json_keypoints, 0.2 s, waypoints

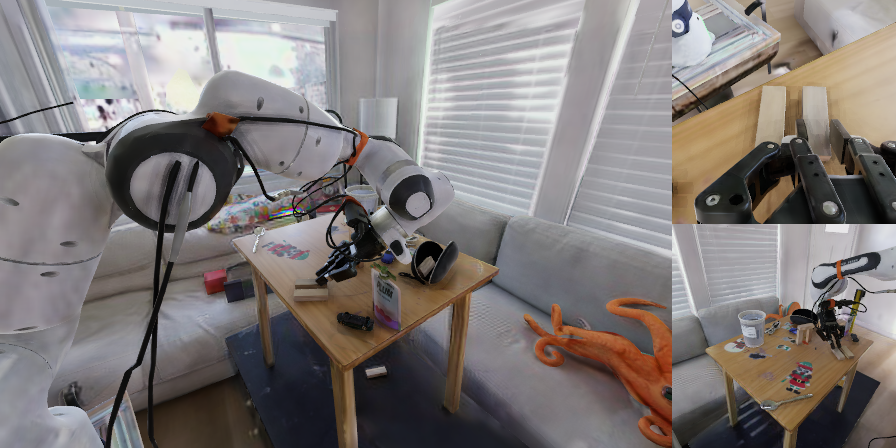R 499 -17 28, -60 52 -62, 66 75 0, 27. Camera 124 -454 402, 64 66 -39, 71 -71 -2
{"arm": {"points": [570.3, -79.3, 102.1, 483.6, -34.9, 28.3, 514.2, 0.2, 28.1]}}

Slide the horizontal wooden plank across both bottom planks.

{"arm": {"points": [571.2, -77.3, 137.3, 485.0, -36.9, 60.6, 513.5, -0.1, 62.1]}}
